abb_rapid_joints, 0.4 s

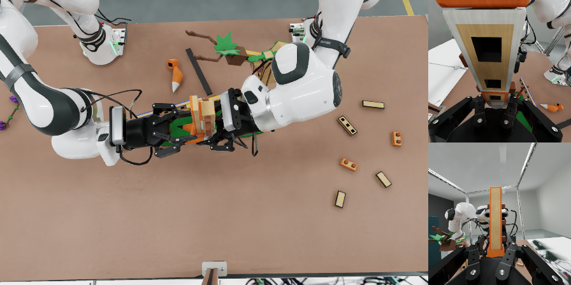R joints -21 40 58 -91 82 122 -117, 613 -29 479, -6 98 17, 99 8 -10, 58. L joints -32 25 -2 -83 -57 128 78, 604 -15 402, 1 -82 -58, -99 -9 11, 53. Camera 867 30 1046, -34 -1 -94, 2 100 -2
T_ROB_R: MoveAbsJ [-21.2,39.9,57.5,-90.9,81.7,121.7,-116.6], vmax, fine, tool0;
T_ROB_R: g_MoveTo 57.6;
T_ROB_L: MoveAbsJ [-31.6,25.1,-1.8,-82.7,-57.2,127.7,78.4], vmax, fine, tool0;
T_ROB_L: g_MoveTo 52.7;

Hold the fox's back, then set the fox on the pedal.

T_ROB_R: MoveAbsJ [-20.0,40.2,57.1,-89.8,80.8,122.1,-115.2], vmax, fine, tool0;
T_ROB_L: g_MoveTo 12.3;
